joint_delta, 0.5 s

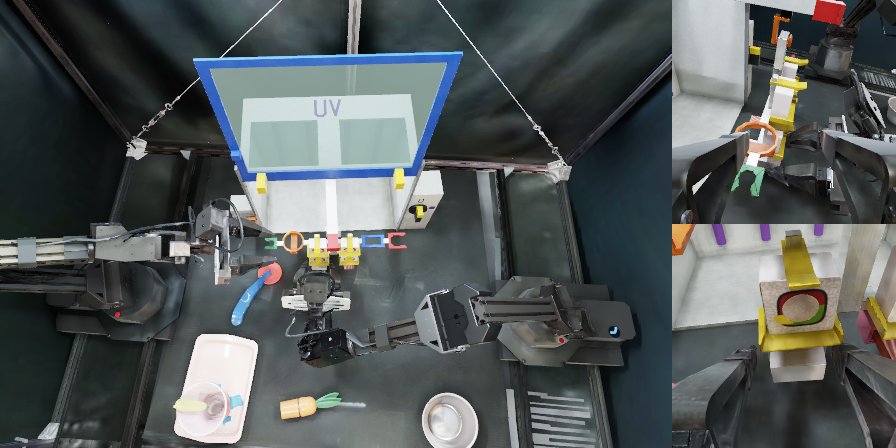R joints 13 51 -18 109 -91 -54, 92 48 74, 96 3 -27, 3 -100 -2, 49. L joints 21 -34 66 35 -19 -40, 82 142 216, 16 -95 -28, -97 -21 15, 51. Camera -192 -4 1000, 39 2 -92, 6 -100 1

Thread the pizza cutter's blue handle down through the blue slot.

R542498510506487504502 L330392495497760211499
